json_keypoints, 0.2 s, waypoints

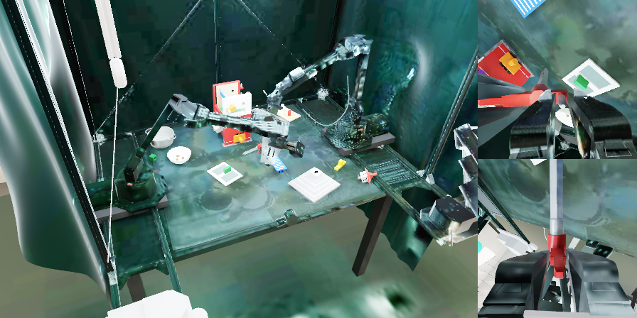R -55 -15 174, -47 55 -69, -27 -83 -49, 14. L -103 10 165, 61 -2 -79, -66 54 -52, 11. Camera -1021 484 936, 73 -30 -62, -38 -93 0
{"right": {"points": [0.9, -81.1, 257.0, -50.9, -0.7, 182.6, -59.9, -28.8, 166.2]}, "left": {"points": [-175.9, 13.3, 260.0, -113.4, 18.8, 156.5, -92.7, 1.9, 172.8]}}

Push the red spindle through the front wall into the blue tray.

{"right": {"points": [1.0, -81.1, 257.0, -52.7, -6.4, 179.2, -58.0, -23.0, 169.5]}, "left": {"points": [-175.5, 13.0, 260.2, -109.6, 15.5, 159.4, -96.4, 4.7, 169.8]}}
